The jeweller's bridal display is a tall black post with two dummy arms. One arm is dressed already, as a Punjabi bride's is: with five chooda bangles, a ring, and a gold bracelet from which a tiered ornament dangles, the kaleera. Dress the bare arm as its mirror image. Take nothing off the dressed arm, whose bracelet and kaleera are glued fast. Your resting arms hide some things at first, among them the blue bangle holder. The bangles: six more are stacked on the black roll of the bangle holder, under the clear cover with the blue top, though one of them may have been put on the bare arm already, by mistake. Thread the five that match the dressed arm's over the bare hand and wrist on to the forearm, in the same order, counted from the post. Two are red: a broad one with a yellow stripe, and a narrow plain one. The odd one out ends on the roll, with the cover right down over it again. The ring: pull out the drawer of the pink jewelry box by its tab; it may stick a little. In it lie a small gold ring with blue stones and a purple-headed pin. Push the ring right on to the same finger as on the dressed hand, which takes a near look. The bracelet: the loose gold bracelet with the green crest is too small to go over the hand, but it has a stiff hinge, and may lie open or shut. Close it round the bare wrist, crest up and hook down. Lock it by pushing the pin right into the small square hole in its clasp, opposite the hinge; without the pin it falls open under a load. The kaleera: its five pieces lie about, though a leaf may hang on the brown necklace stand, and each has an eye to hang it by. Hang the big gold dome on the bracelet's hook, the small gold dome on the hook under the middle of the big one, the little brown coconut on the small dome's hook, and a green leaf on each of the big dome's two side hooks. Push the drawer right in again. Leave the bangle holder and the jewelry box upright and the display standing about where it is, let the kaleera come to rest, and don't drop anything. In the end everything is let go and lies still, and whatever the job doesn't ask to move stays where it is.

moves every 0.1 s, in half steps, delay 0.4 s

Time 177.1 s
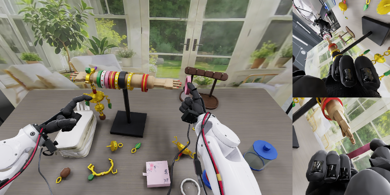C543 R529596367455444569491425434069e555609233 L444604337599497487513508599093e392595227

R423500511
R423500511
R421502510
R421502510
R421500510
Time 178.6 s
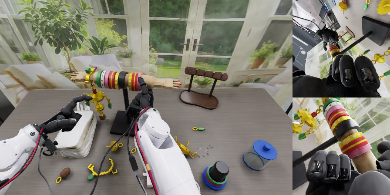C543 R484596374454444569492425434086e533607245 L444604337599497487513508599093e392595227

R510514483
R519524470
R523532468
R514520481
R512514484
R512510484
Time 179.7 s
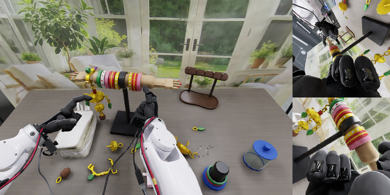C543 R488601367454444569492425434087e536609237 L444604337599497487513508599093e392595227

R510510490
R507508493
R505504496
hold
hold
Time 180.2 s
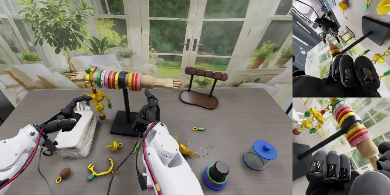C543 R490604364454444569492425434087e538609234 L444604337599497487513508599093e392595227

hold
R507512487502496484500
R510524475501492468500
R513534468498490462500
R513532468498490462500
R515532466501488461500
R516532465501488461500
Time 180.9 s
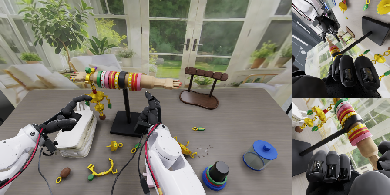C543 R491606362449448568487426434087e541610233 L444604337599497487513508599093e392595227

R519536460499490460500
R520536458499490460500
R526536454498488462500
R530536452498488462500
R534538450499490460500
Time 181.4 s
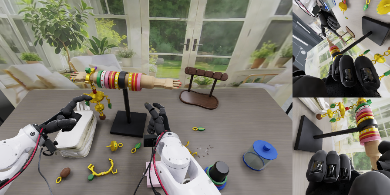C543 R495614354428469563469434432087e555610229 L444604337599497487513508599093e392595227

R533540447501490461500
R537540445500490463500
R540540445499490464500
R528528461498492476500
R530528462499492477500
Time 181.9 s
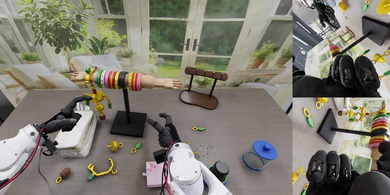C543 R503623341417499555453448428087e570606224 L444604337599497487513508599093e392595227

R536530457500492473500
R532532459499494474500
R533530457499494474500
R538534454498492472500
R537534455499492474500
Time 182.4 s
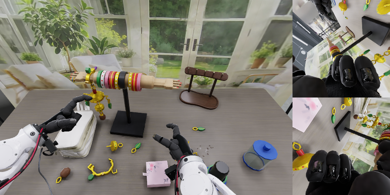C543 R512631331415521549447460425087e583600219 L444604337599497487513508599093e392595227

R537534455499492474500
R540534452499492474500
R540534455499494474500
R540536455499494474500
R542538452498492472500
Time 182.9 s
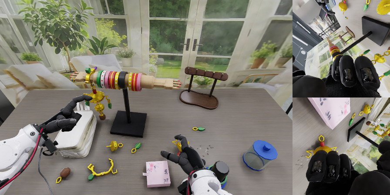C543 R520639321419539544444473422087e592592215 L444604337599497487513508599093e392595227

R541538453497492473500
R540538455499492474500
R540536458499494474500
R538538461498494476500
R523524475499496484500
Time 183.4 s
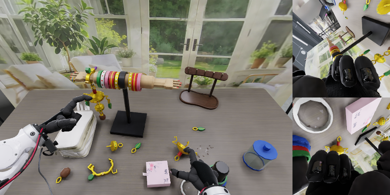C543 R530646311427556540444484419087e599585212 L444604337599497487513508599093e392595227

R520520480499496487500
R518518481499496487500
R518522481498498486500
R515518486498498489500
R511514488499498492500
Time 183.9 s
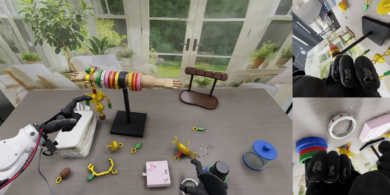C543 R538653302436568536446494416087e603580211 L444604337599497487513508599093e392595227

R513510489500498493500
R510510490500498493500
R510512490500498493500
R510512490500498493500
R509508494
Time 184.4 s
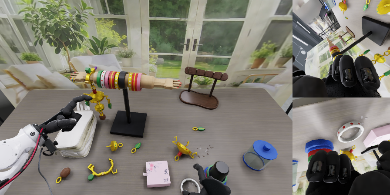C543 R541657299442573534447498415087e604579211 L444604337599497487513508599093e392595227

R505504496
hold
hold
hold
hold
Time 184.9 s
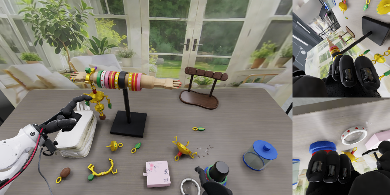C543 R542658298444576534448500414087e604578211 L444604337599497487513508599093e392595227

R504518498
R502530497
R500530497
R499524502
R499520502
R499516502
R498514503
R498514503
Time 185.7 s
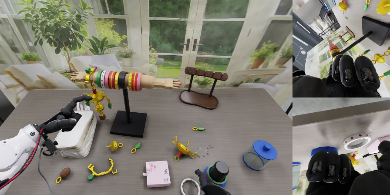C543 R543664297445576534448501414087e602580211 L444604337599497487513508599093e392595227

R498514503
R498512503
R498506503500500500495
R498500503500500500495
R497498500499500502492
